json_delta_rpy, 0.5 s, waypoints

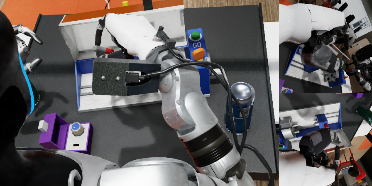R 321 11 240, 16 75 -64, 86 21 46, 10, tips 10 90 180, 0 116 179, -11 83 117, -28 85 117, -46 87 119. L 305 116 257, 10 -99 -8, -91 -6 -41, 26, tips 6 -82 183, -4 -125 180, -16 -83 118, -33 -83 117, -51 -87 118. Camera -117 -199 740, 55 19 -81, 11 -98 -16

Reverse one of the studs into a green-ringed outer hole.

{"right": {"position": {"x": -27.6, "y": 15.1, "z": 59.4}, "rotation": {"roll": 21.3, "pitch": 1.2, "yaw": 12.8}, "grip": 0.00, "index": {"index_x": 0.0, "index_y": -0.1, "index_z": 0.0}, "middle": {"middle_x": 0.0, "middle_y": 0.0, "middle_z": -0.1}}, "left": {"position": {"x": -0.5, "y": -24.5, "z": 12.6}, "rotation": {"roll": -13.4, "pitch": -4.0, "yaw": -6.5}, "grip": 0.33, "thumb": {"thumb_x": 0.0, "thumb_y": -0.2, "thumb_z": -0.1}, "index": {"index_x": 0.0, "index_y": 0.1, "index_z": 0.0}, "ring": {"ring_x": 0.0, "ring_y": 0.0, "ring_z": -0.1}}}
